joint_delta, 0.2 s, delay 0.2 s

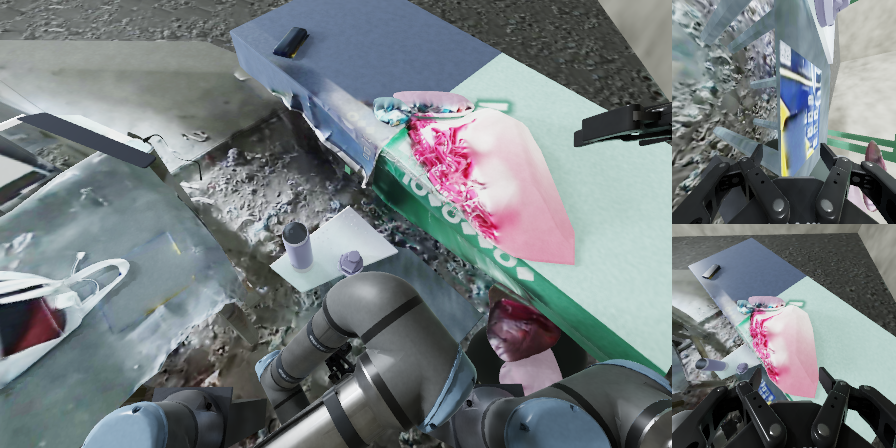R joints -71 -52 -112 -77 81 16, 370 -363 593, 50 1 -87, 1 -100 -1, 87. L joints -147 -170 -136 88 97 -95, 164 -138 7, 53 -60 -60, 39 -45 80, 87. Camera 73 9 917, 46 -1 -89, -1 -100 0

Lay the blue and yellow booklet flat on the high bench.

R500500500500500500501 L496487508527505501499
